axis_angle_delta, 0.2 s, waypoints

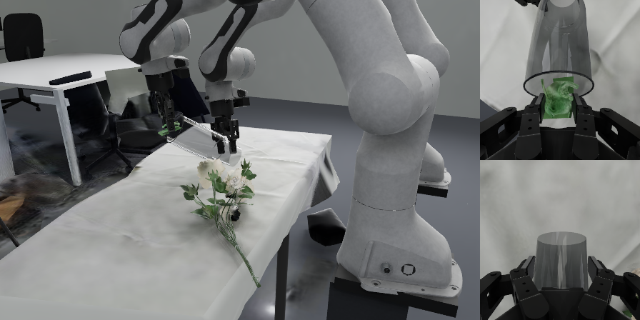R 501 -172 70, -22 20 -95, -79 54 30, 66. L 631 -46 175, -11 -10 -99, -71 71 0, 33. Camera -31 1012 526, 36 -87 -35, -92 -38 1

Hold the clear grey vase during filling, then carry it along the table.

right position: 0.0 0.0 0.0; gripper: 2.6
left position: -0.5 -0.5 -0.3; rotation: 0.37 -0.79 0.49 0.3; gripper: 0.0
